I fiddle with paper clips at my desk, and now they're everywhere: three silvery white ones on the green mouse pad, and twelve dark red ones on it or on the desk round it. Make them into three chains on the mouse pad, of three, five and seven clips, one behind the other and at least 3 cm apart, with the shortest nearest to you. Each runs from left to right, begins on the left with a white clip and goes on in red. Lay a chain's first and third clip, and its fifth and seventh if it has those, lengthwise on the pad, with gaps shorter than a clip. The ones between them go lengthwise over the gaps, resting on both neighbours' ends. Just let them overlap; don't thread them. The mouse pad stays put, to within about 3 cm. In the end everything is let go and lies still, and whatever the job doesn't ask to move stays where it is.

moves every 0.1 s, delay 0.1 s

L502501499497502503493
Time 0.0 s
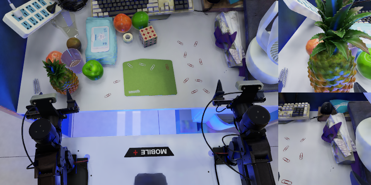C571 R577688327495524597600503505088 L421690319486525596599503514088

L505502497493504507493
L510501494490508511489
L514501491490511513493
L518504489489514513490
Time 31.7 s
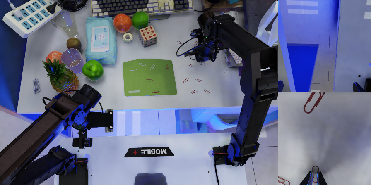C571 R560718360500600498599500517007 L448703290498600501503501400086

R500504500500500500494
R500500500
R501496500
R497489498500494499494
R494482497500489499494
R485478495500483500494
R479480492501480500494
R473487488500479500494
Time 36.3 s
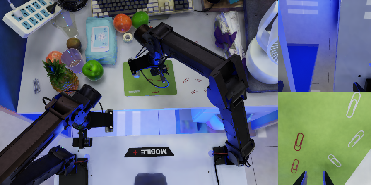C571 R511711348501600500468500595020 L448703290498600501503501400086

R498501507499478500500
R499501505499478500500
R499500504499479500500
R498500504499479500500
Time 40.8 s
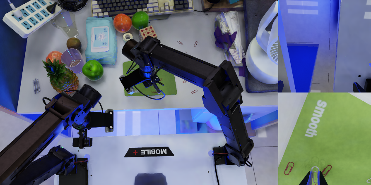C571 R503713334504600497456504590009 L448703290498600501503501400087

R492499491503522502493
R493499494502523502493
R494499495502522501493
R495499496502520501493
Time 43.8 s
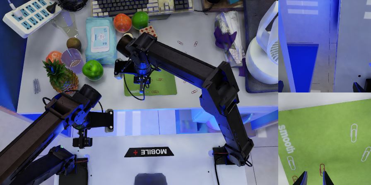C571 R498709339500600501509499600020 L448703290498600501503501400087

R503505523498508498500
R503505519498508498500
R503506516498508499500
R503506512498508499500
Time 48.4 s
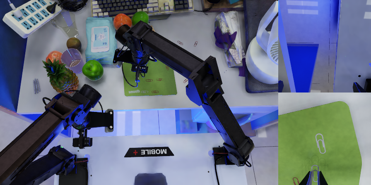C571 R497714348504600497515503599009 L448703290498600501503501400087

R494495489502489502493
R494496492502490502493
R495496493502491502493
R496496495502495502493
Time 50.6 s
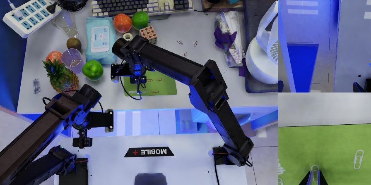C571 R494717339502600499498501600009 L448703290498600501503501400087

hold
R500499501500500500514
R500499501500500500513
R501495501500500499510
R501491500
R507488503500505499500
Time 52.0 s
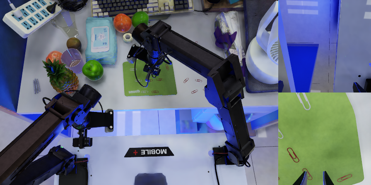C571 R512710348502600498541501591020 L448703290498600501503501400087

R518503509500523500500
R513503508500523500500
R511503507500523500500
R509503505501523501500
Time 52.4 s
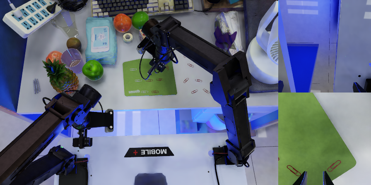C571 R518711351502600498565500576020 L448703290498600501503501400087

R509503504501523501500
R507502504501523500500
R505502504500524500500
R505503504500524500500
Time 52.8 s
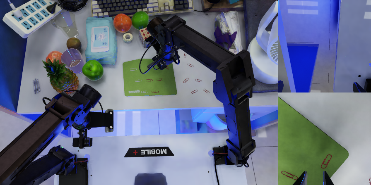C571 R521711352502600498584500554020 L448703290498600501503501400087

R506503504500524500500
R506504504500521500500
R506504503500518500500
R503504502500510500500
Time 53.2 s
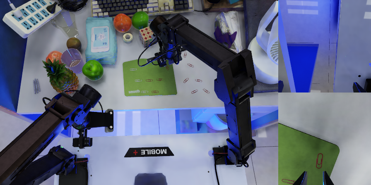C571 R524711354502600498596499529020 L448703290498600501503501400087

R501503501500504500500
R500502501
hold
R499502500
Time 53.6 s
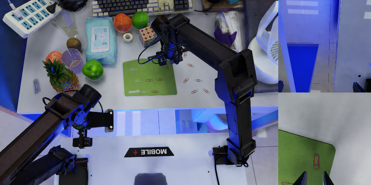C571 R524712354501600498597499523020 L448703290498600501503501400087

hold
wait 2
R500509500
R500516501500498500500
R500517501
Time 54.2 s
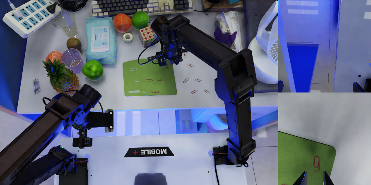C571 R524713354501600498597499523020 L448703290498600501503501400087

R500513501
R500508501
R499506501
R500505501500499500495
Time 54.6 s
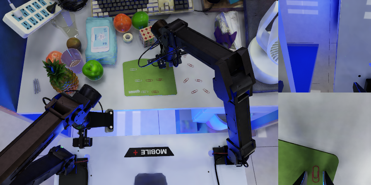C571 R524717354501600498597499524020 L448703290498600501503501400087

R500504501500499500495
R500504500500499500482
R501504500500499499484
R501504500499499499494
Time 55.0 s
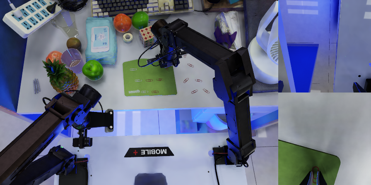C571 R524717354500600498597500524007 L448703290498600501503501400087

R501504500499499499494
R501504499500500499494
R501499500
R501495500
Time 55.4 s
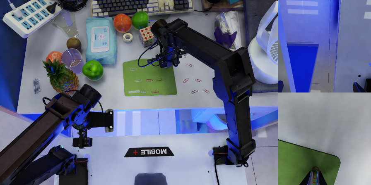C571 R524717354500600498597500524007 L448703290498600501503501400087

R500488497500495499494
R498482493500490499494
R491479487500484500494
R485477482501481501494
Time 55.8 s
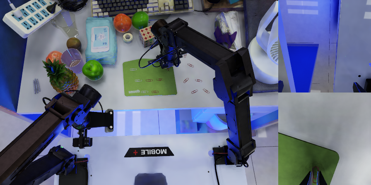C571 R524716353502600497595499531007 L448703290498600501503501400087

R480483476501479501494
R480489473500479501494
R480494472500479500494
R480495475501479501494
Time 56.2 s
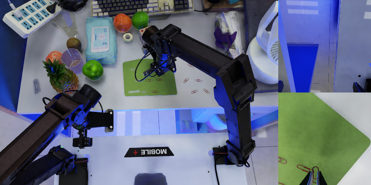C571 R517712343502600497584500555007 L448703290498600501503501400087

R482495479501479501494
R484496483502479502494
R488497486502479502494
R489497488501479501494
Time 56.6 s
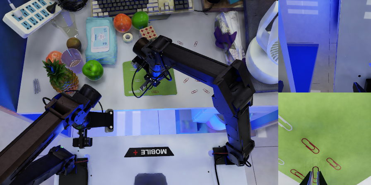C571 R512713335503600497566500575007 L448703290498600501503501400087

R490497491501479501494
R491498491501479501494
R493499493501478501494
R494498495501478501494
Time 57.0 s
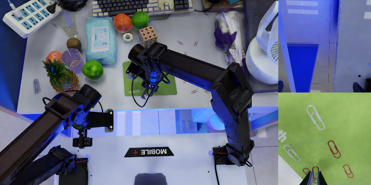C571 R508714331503600498545501590007 L448703290498600501503501400087

R495498496501479502494
R495498496501479501494
R495498496501481501494
R494498496501483502494
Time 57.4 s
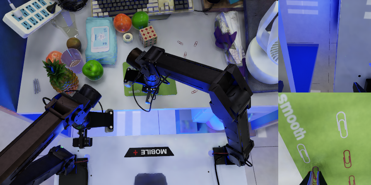C571 R507716329503600498520501598008 L448703290498600501503501400087

R495499497500490501494
R495498497500496501494
R496497498
R498497499
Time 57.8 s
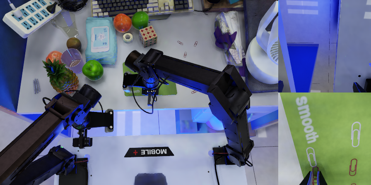C571 R506716327503600499509501600008 L448703290498600501503501400087

R499497500
R499497500
R498497500
R498497500
R499497500
R499497499
R499498499
R499498499
R499498499
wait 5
R500500500500500500514
R500500500500500500514
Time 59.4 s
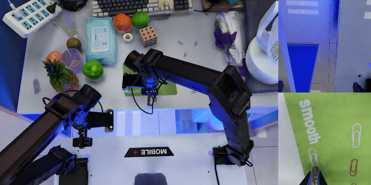C571 R506716327503600499509501600009 L448703290498600501503501400087

R501495500500500500511
R501491500
R508487500500502500500
R515486500500504500500
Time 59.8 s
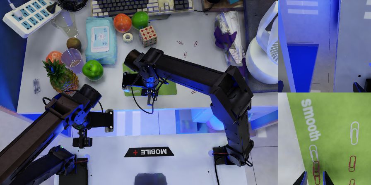C571 R506714327502600499509501600020 L448703290498600501503501400087

R526491499500507500500
R533496500500509499500
R536500500500510500500
R536501501500509500500
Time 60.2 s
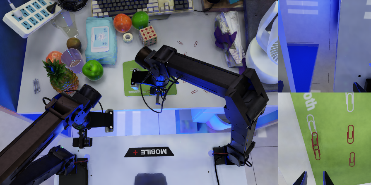C571 R516710326502600499516501599020 L448703290498600501503501400087

R537501501500509500500
R536502501501509500500
R536502501501509500500
R536502501501509500500
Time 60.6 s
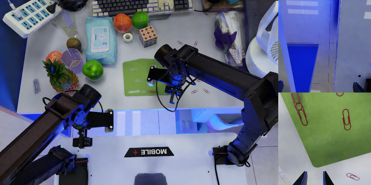C571 R530709327502600498529501596020 L448703290498600501503501400087

R537502501500509500500
R537502500500508500500
R533503500500508500500
R530503500500508500500
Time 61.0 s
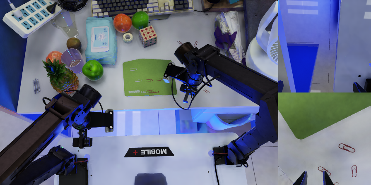C571 R544709327502600499541501591020 L448703290498600501503501400087

R525504501500508500500
R522504500500508500500
R517504500500508500500
R514504500500508500500
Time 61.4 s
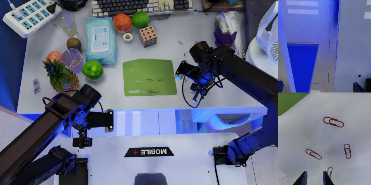C571 R553710327502600498550500586020 L448703290498600501503501400087

R511505500500508500500
R510505500500507500500
R509504500500504500500
R508504501
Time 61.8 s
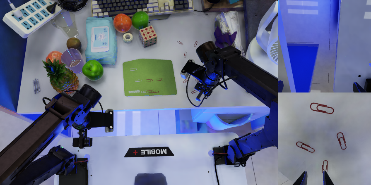C571 R558711327502600498557500582020 L448703290498600501503501400087

R507505500
R507505500
R507505500
R507505501
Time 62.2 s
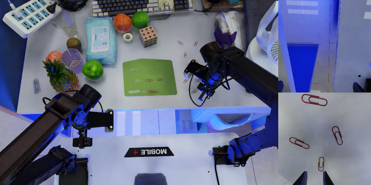C571 R560712327502600498559500581020 L448703290498600501503501400087

R504504500
R502503500
R501503500
R501502500
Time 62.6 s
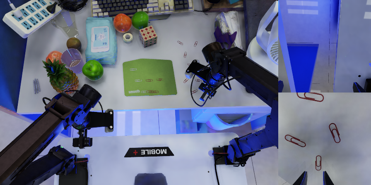C571 R562712327502600499559500581020 L448703290498600501503501400087

R501502500
R501502500
R500502500
hold
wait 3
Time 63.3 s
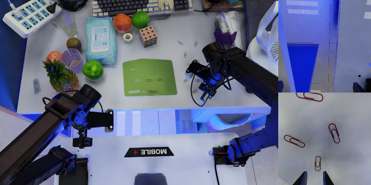C571 R562713327502600499559500581020 L448703290498600501503501400087

hold
R502507500
R503514501
R502515501
R500511502
R500507502
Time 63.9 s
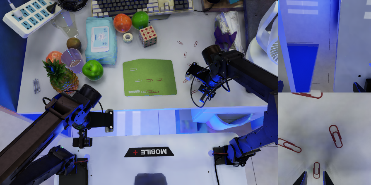C571 R562717327502600498559501581020 L448703290498600501503501400087

R500505502
R500504501501500501495
R500504501501500501495
R499504501500500500482
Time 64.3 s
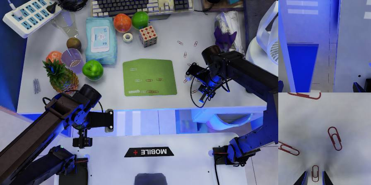C571 R562718328501600499559500581018 L448703290498600501503501400087

R499504500500500500484
R501504499500500500494
R501504499500500500494
R500504499499500500494
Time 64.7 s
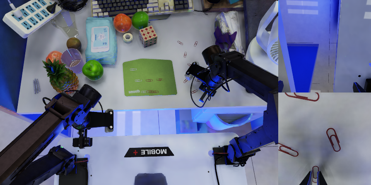C571 R562718328501600499559500581008 L448703290498600501503501400087

R500499499
R500494499
R497487499499498500494
R493481501500496500494
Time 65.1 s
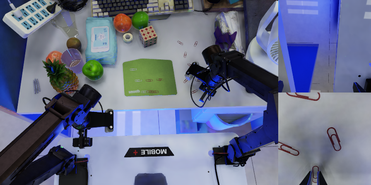C571 R562717328501600498559501581008 L448703290498600501503501400087

R484479503501493500494
R477481504500492500494
R471488505499492499494
R468495505499493499494
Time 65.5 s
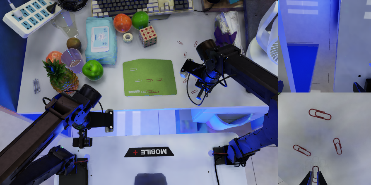C571 R555710330500600499551500586008 L448703290498600501503501400087

R467499505499493499494
R467499507500493499494
R467499508500493499494
R466499507500493499494
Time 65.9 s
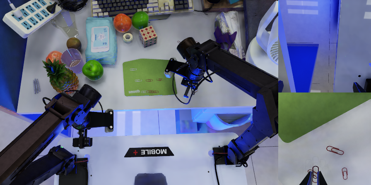C571 R542710332501600498540501591008 L448703290498600501503501400087

R467499507500493499494
R467499507500493499494
R467499508500493499494
R467499507501493499494
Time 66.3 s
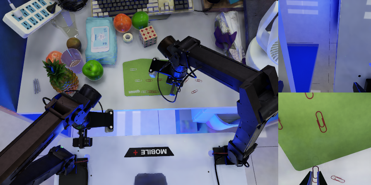C571 R528710334501600498530501595008 L448703290498600501503501400087

R468499507501493499494
R468499507500493499494
R472500507500492499494
R476501505500492498494
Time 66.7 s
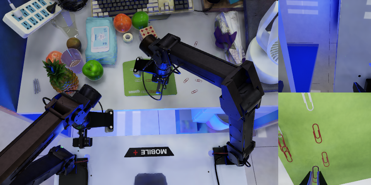C571 R514711337501600499521501598008 L448703290498600501503501400087

R481502504500492499494
R483502503500491499494
R487502503500491499494
R488503503501491499494
